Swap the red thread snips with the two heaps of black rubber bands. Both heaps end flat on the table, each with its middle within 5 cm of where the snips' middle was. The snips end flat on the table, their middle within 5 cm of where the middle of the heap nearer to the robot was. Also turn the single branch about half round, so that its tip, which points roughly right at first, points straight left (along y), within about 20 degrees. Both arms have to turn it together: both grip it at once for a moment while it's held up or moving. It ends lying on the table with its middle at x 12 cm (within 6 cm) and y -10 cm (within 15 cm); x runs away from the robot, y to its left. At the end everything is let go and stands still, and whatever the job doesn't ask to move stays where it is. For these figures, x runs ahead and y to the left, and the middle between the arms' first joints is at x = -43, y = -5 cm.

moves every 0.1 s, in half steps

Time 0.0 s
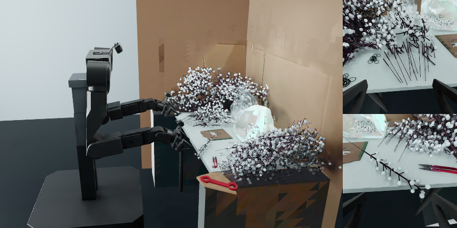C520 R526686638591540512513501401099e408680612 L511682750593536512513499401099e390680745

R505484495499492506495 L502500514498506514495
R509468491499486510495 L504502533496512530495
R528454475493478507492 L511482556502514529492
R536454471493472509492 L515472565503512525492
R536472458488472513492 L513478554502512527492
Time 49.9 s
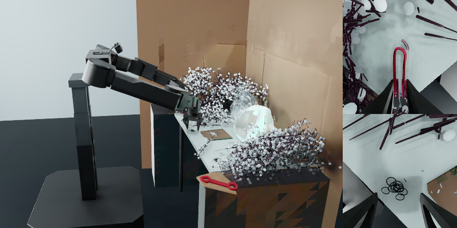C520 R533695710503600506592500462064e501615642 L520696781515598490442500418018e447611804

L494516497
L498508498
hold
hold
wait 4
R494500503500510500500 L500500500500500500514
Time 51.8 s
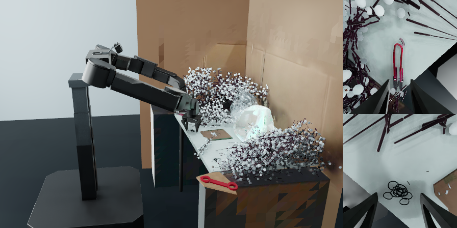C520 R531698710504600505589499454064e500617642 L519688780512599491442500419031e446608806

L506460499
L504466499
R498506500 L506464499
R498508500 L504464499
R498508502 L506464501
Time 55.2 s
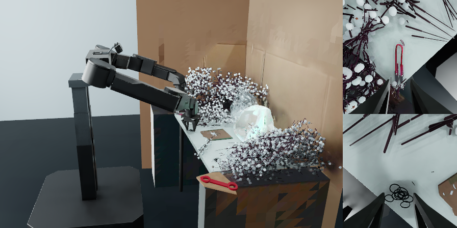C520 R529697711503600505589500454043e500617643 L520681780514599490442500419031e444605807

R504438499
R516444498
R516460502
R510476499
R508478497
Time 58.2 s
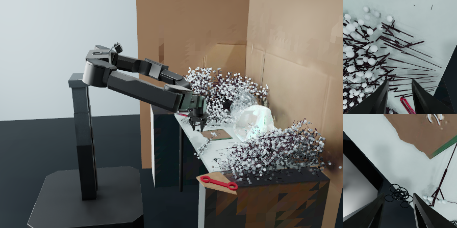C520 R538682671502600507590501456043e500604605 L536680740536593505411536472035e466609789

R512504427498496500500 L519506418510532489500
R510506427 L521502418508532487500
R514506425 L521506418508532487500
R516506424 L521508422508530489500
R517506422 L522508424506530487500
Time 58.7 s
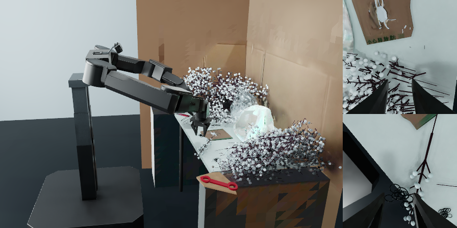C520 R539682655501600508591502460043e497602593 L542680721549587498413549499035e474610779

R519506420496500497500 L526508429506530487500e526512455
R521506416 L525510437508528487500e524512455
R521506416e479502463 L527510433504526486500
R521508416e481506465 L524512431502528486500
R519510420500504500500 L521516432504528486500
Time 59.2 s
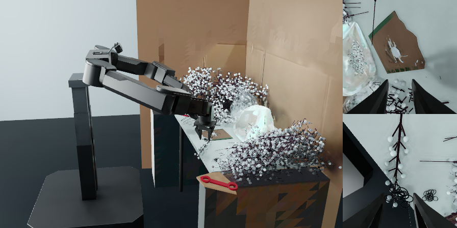C520 R544680639503600508592500461043e493599585 L547679705558580486423560521035e479611770

R512518415 L527512437504526486500
R512518413 L529508435504528486500
R514518411496504501500 L534518440504524486500
R516516411 L540528445502520488500
R516514413496504501500 L539534451503518490500
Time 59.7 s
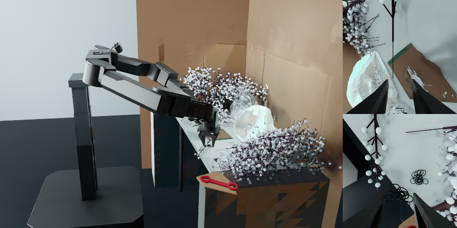C520 R547681620503600509593501463043e489598579 L555681687563571469441570539035e484611758

R511530417 L536542471505508497500
R512540425496504501500e494522497 L532546486
R505536448496504501500e498524500 L524538501506496499500e503524466
R498548471497506504500 L507532505e498522484
R492554483 L496524501
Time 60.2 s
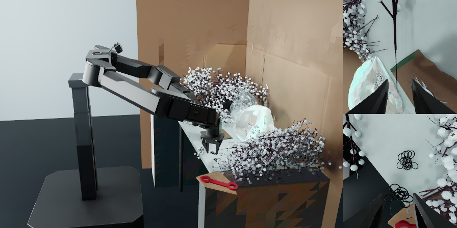C520 R550685608505600508593499463043e488600578 L561685683564570469443571542035e486613749

R494554485 L498514498
R490552497 L500512498
R491546507 L500512498
R489542507 L500512498
R490540503 L498510498
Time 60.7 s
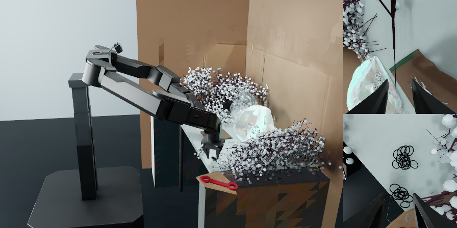C520 R550691607505600508592499461043e489603579 L561686684564570469443571542035e486613749

R490540503 L497506495
R490534503
R488534502
R488536502
R488536502
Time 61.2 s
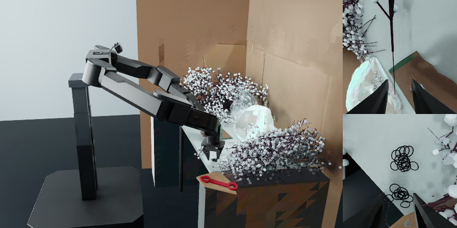C520 R551693606505600508592498461043e489604580 L561687683564570469443570542035e486614749

R487534504
R490528503
R488528502
R488528502
R487526504
R487526504
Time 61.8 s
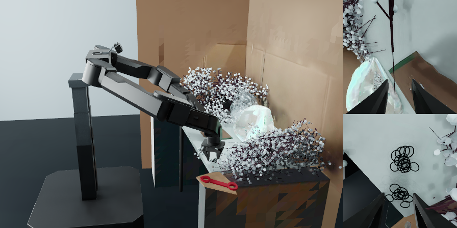C520 R551694607505600507592499461043e490605581 L561687683564570469443570542035e486614749

R487526504
R490520503
R496508499
hold
hold
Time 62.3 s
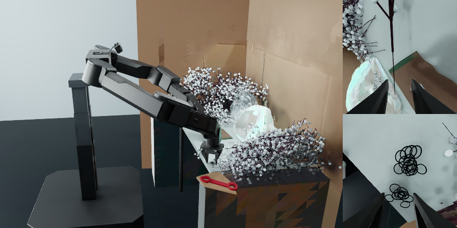C520 R549697607503600506592500462043e490606582 L561687683564570469443570542035e486614748

hold
hold
R500502502500500500514 L505496491500500502495
R500502502500500500514 L509490481500500502495
R498492500500500500509 L517492476498500498492
R498484500 L523500481498500498492
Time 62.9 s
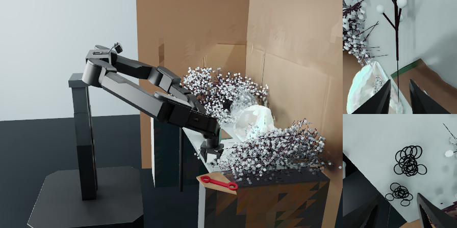C520 R549697607503600506592500462055e490606582 L562687679563571468442570542026e487614744

R500456500 L525508495500498500495
R503430506 L522512503
R507412505505498493500 L517514506502498498492
R512404504505496491500 L510516503502500500495
R503414523506488489500 L503514505502500500494
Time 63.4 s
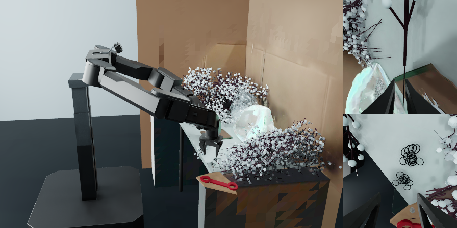C520 R548685608502600505593500464055e488600577 L566688678563570468442571541015e488615739

R499420538506482487500 L503510505
R495436540506482487495 L501508504
R498448532504486486495 L499506504
R495448538506482487492 L500504502502500500495
R494440548508476483492e483490477 L500504502502500500495
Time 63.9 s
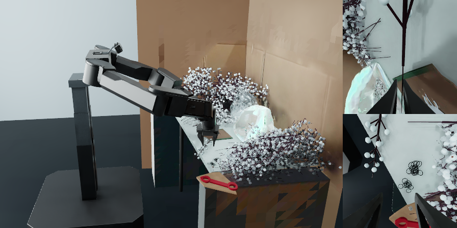C520 R546676617509599508597493478046e486596574 L566689678564570469442571541006e488615738

R493432554511474481492e483490477 L500502502502500500495
R487440555510476483500
R487458535506482489500
R493466523505488491500
R503470505503496492500
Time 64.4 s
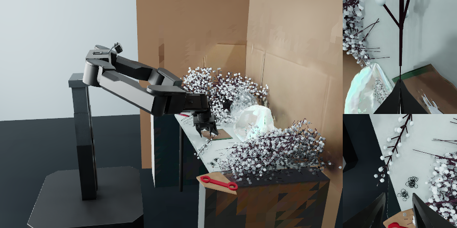C520 R543669627515598515599486493041e484596572 L566689678564571469442570541000e488615738

R504472499503500494500
R507474495
R505474497
R505474497
R505474497
R506480497 L500480500
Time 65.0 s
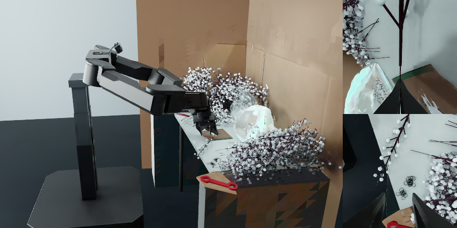C520 R544667627517597516598484493041e484595571 L566690678563571470442570542000e488615738

R502490500 L500464500
R500496500 L501460494
L503456492
L502466502
L502466502
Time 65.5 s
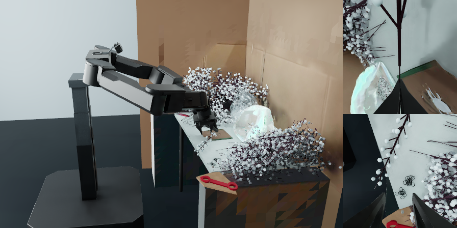C520 R544666627518597516598483493041e483595571 L566685677563572470442569543000e488612739

L502466500
L501468496
L501472496
L502472498
L502472500
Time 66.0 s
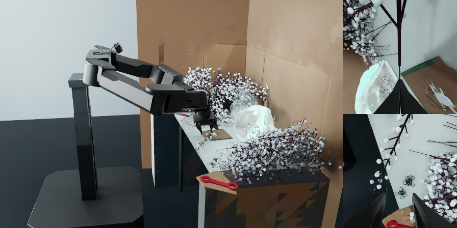C520 R544666627518597516598483493041e483595570 L566680677563572470442569543000e489609741

L502474500
L502480500
L500486500
L500488500
L500488500
L502488500
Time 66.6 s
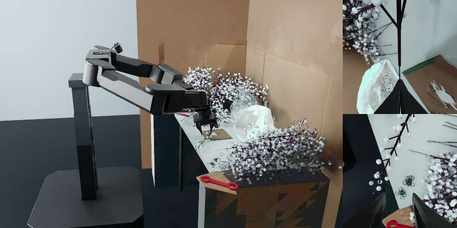C520 R544666627518597516598483493041e483595570 L566679677563571469442570542000e489609742

L502490500
L502492500
hold
hold
hold
R500498516499484496500 L488492515500514500500
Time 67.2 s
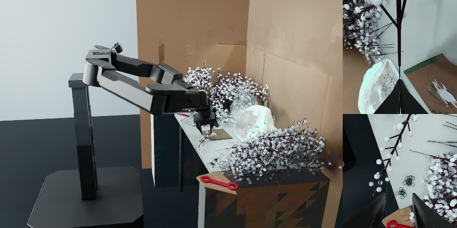C520 R544666627518597516598483495041e483595571 L565677677562571467443570542000e489608744

R499498534497468490500 L476488531500528500500
R502496547496462487500 L473488553505534497500
R496496560497460490500 L468498554504534499500
R497496568500460488500 L462506539504536501500
R495496564500460488500 L461506531504538501500
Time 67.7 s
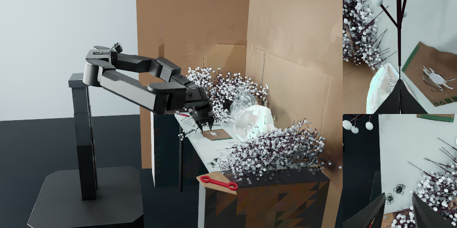C520 R544665633523596519594473522041e485594573 L559674686552570451457571556000e486602757

R494498560500458488500 L465506536504538501500
R496498562502458488500 L470506544504536499500
R493496564504460488500 L471510547504534501500
R494496562502460486500 L470512542504532501500
R492496561504460488500 L484510526504516501500
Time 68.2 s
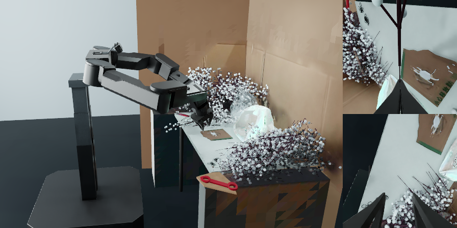C520 R544664644526592529575462554041e488595577 L551674695532570436479571567000e484598765

R489496563503458490500 L498510514
R490498559504458488500e515504522 L500506500
R488504559505460491500e513504522 L500508500
R484508558507460493500 L500508502
R484512556503458492500 L500508502
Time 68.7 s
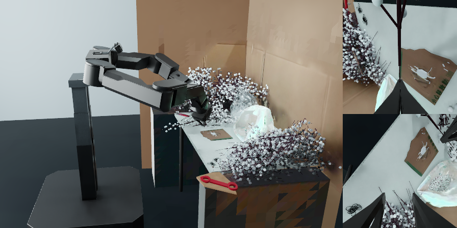C520 R545662654524587542551452571041e490594579 L551674696531570436479571567000e483598766

R487506555505460493500 L500506502
R490502555505460491500
R489506551505460491500
R489508549507462493500
R494508546507462495500
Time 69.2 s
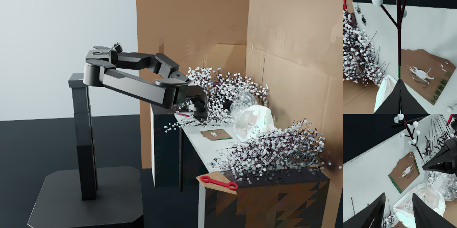C520 R541661667511581558515441580041e493592584 L550675696531571436479570568000e483598766

R500508542507464495500
R507508541507466493500
R507510539507466495500
R505514541506466497500
R507518541506466497500
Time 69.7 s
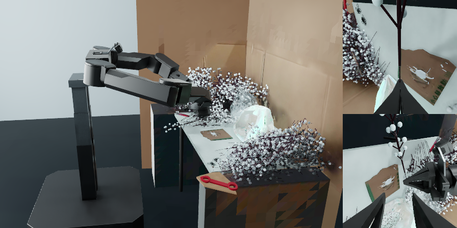C520 R541659678494574567484433573041e496593591 L550675696531571436479570568000e483598766

R502528547506468499500
R499538548506472501500
R495544534502482502500
R495548524497492504500
R493542519498496502500
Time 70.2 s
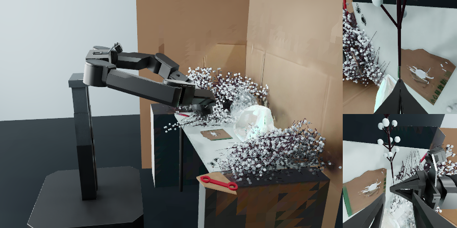C520 R541660686483570569469430564041e500596600 L550675697531571437479570568000e483598766

R491544525498496502500
R485542524497494504500
R489540521497494504500
R492538517
R492536511
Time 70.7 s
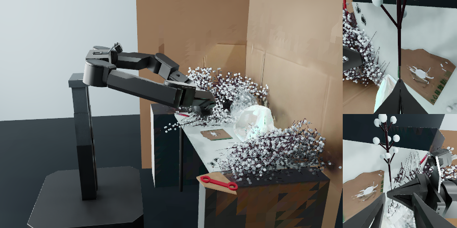C520 R540663690481570569468429563041e501599604 L550675697531571437479570568000e483598766

R488534513
R490536515
R488538516e502528516
R488536513e500528514
R491526509
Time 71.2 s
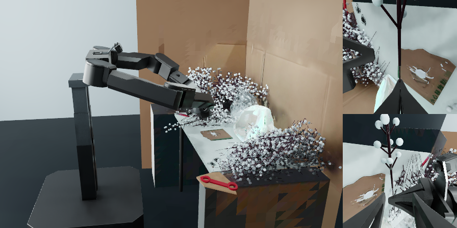C520 R539667691480570568467430563041e501601605 L550675697531571437479570568000e483598766

R495518507
R495518507
R495518507
R493516507
R495512503
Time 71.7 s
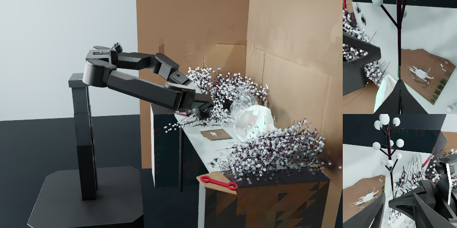C520 R539668692480571568468430564041e501602606 L550675697531571437479570568000e483598766

R498506500
hold
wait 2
R497522510500500500495
R496538516500500500495
R496536516500500502492
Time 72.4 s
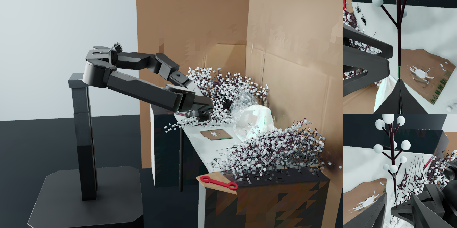C520 R538673694479571568468430563035e501605608 L550675697531571437479570568000e483598766

R498526514500500500492
R502518512500500498494
R499516510
R497514510
R499512508
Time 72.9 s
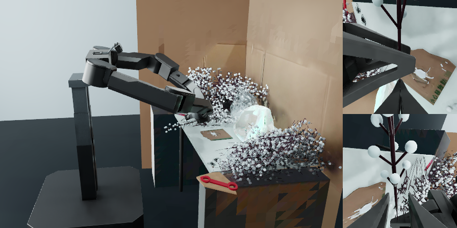C520 R538676697479570568468429563028e502608611 L550675697531571437479570568000e483598766

R499510506
R497508504
R498506502500500500495
R500504500500500500495
R500504500498500500492
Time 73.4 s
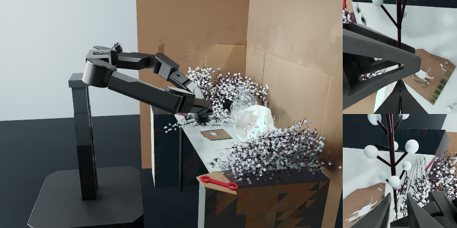C520 R537677698479570568468429563022e502608612 L550675697531571437479570568000e483598766

R500504500498500500492
R500502500500500500492
R500502498500500500493
R500502498500500500494
R500502500500500500495
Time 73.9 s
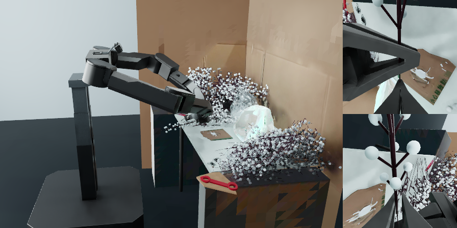C520 R537678698479570568468430563008e502608612 L550675697531571437479570568000e483598766

R500500500500500500495
R500498502500500500495
hold
hold
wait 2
R500498502500506500500 L500500498500506500500
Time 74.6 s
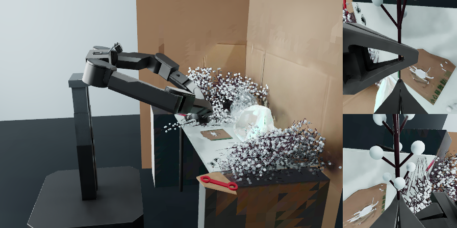C520 R538678698480571568468430564000e502608612 L550675697531571436479570568000e484598765

R499498504500510500500 L500500498500510500500
R500498502500520500500 L499500492500520500500
R500498500500528500500 L500498486500528500500
R498498498502532500500 L499498478498534500500
R499498496502536502500 L500498474498538498500
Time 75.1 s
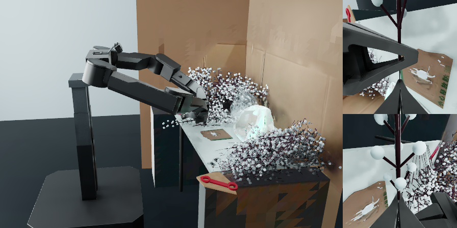C520 R538678702497571570483430570000e501609610 L551675698516571431496570571000e485599761

R497500495502532502500 L499498476498534500500
R495502493502530502500 L497500475500530500500
R493506491501522504500 L497502477500522500500
R493504491500514502500 L499500480498514500500
R495504491500506502500 L498500482498508500500
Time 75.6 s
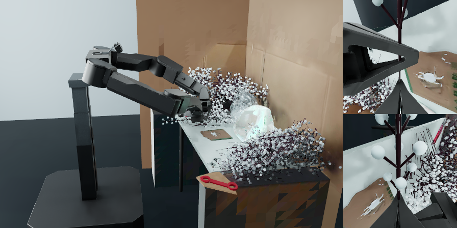C520 R539678702511571570497430572000e500611607 L550675696501571430510570571000e487600754

R493504491 L498500484
R495504491 L496500483
R495504491 L496500485
R495504491 L496500485
R495504493 L496500485
R497504495 L497500490
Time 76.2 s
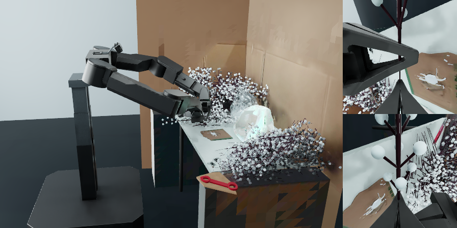C520 R539678701511571570498430572000e500611606 L550675695501571430511570571000e488601753

L499498494
L499496494
L499496494
L499496496
hold
L500498498498500500534
L500500498498500500534
L501500504500500500522
R504494501 L503502510500498502505
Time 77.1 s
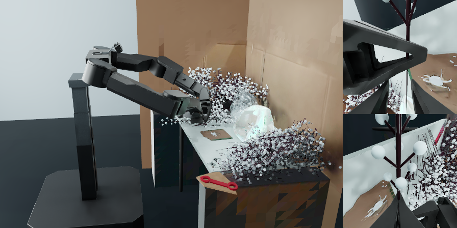C520 R538679701511571570499430571000e499612606 L550675693500571429512570570033e488601753

R504494501 L503502510
R504494501 L503502510
R504494501 L503502508
R502496500 L501502504
L501502504
hold
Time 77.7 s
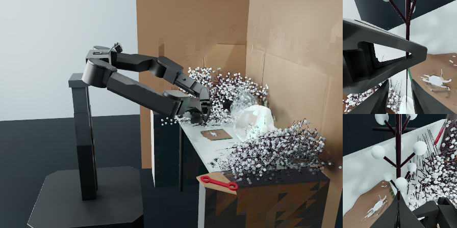C520 R538679701510571570499430571000e499612606 L550675693500571429512570570033e488600753

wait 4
L500484516
L500468532
L499452550
L501438555
R504500484500518500500 L493440550501496496500
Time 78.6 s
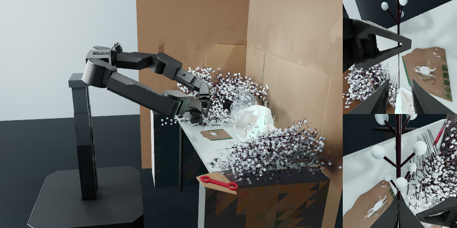C520 R538679701513571569501430572000e499612605 L550668703502571430509570571033e485596761

R508500469500534500500 L486450545500492498500
R503498460502536500500 L469462546498488500500
R493512459502534502500 L467472550500480498500
R489514464501534504500 L455478550500478500500
R493510465501534504500 L449480546498478502500
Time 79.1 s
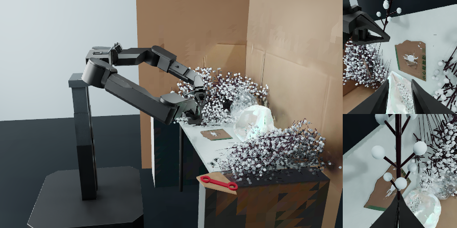C520 R541678691536571561524430567000e495616597 L547661719518571432494570571033e477588778

R499506466504534503500 L451484536498480502500
R499510462502536502500 L458488531500484500500
R497512459502536502500 L471488508
R497510461502536502500 L483488494e488500515
R497510459502536502500 L491492491e495502505
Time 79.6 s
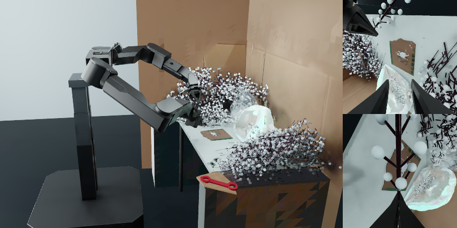C520 R543678682555570545545429555000e490624592 L542659725525571434486570570033e470586787

R499510462502536502500 L492492487
R499512460502538502500 L487502492
R499512462502536502500e471546492 L487504494
R497514461502536502500 L492502499
R497514465501538504500 L496502501
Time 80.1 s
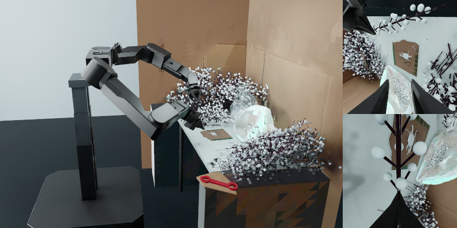C520 R545679670568570523561430536000e484633589 L541659724525570433487570570033e470586788

R496518469502536502500
R500522472504536501500
R492542483503528505500
R491552495503518505500
R497550492499516504500
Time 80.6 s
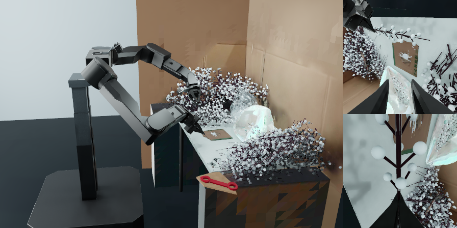C520 R546684663572569507567428518000e480639589 L541659724524571433487570570033e469586788

R499548490497510504500
R498542498
R496540499
R494532501
R494530503
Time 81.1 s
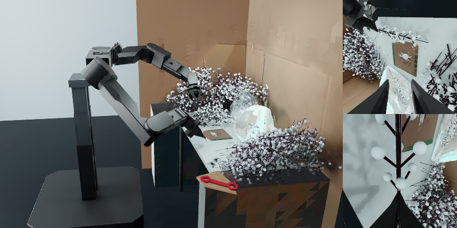C520 R547688661572569504568428516000e478641590 L541659724524571434487570570033e469586788

R493532505
R491534505
R492534503
R494532503
R494532503
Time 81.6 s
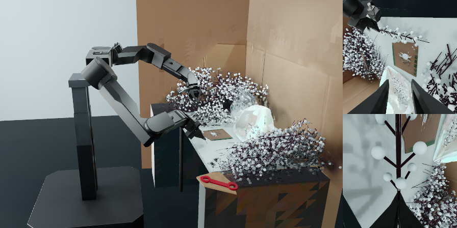C520 R547690661572569504568428516000e478642591 L541659724524571434487570570033e469586788

R491532505
R491528505
R491524505
R491522505
R492522503
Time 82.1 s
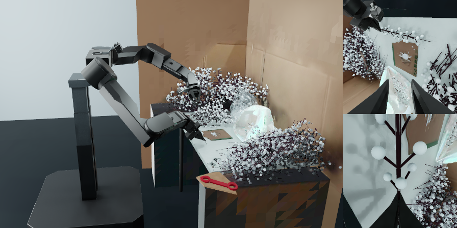C520 R546692662572569504568429516000e478643591 L540659724524571434487570570033e469586788

R494516503
R498508502
R498506500
R498504498
R498504498
R498504498
R498504498
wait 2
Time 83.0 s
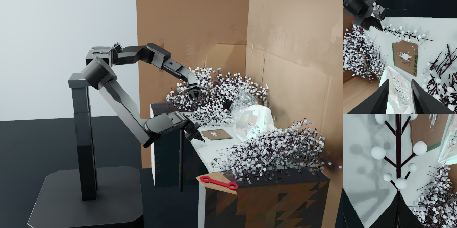C520 R546693662571570504569429515000e478644592 L540659724524571434487570570033e469586788

R500502498500500502520
R500502498500500502520
R500498500502502500514
R501492504
R501492504
R501492504
